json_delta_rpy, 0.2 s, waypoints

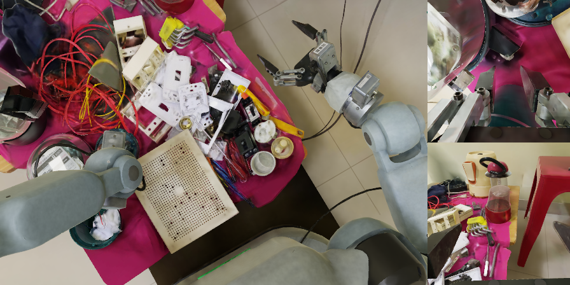R 420 -332 247, 93 24 -26, 25 -97 1, 101. L 357 158 59, 11 30 -95, -53 -79 -31, 28. Camera 194 -57 1060, 12 -7 -99, -50 -87 0

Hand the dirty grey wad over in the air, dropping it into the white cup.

{"left": {"position": {"x": 1.3, "y": 0.4, "z": -2.7}, "rotation": {"roll": 0.0, "pitch": -0.1, "yaw": 0.9}, "grip": 0.27}}
